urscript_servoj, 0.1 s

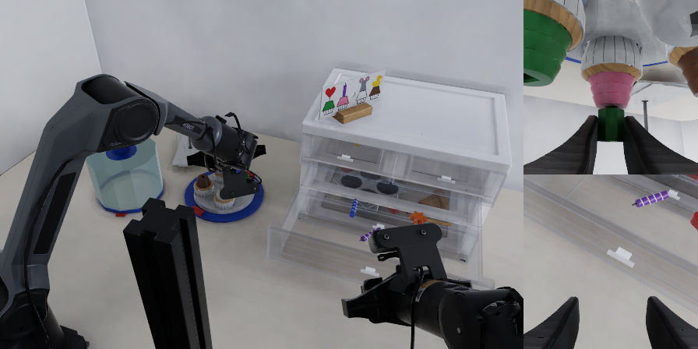R joints 25 58 -19 5 10 -5, 218 -155 148, 59 38 -71, 54 -84 -1, 46. L joints -28 127 -78 74 46 63, 499 239 76, 62 48 -62, -61 79 1, 17. Camera -199 -140 657, 72 30 -62, 38 -93 0
servoj([0.4291, 1.0162, -0.3267, 0.0848, 0.1820, -0.0927]) # right
rq_move(136) # right
servoj([-0.4835, 2.2235, -1.3627, 1.2986, 0.7974, 1.1017]) # left
rq_move(211) # left

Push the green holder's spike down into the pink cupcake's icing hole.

servoj([-0.4842, 2.2327, -1.3604, 1.3104, 0.7963, 1.0858]) # left
rq_move(224) # left
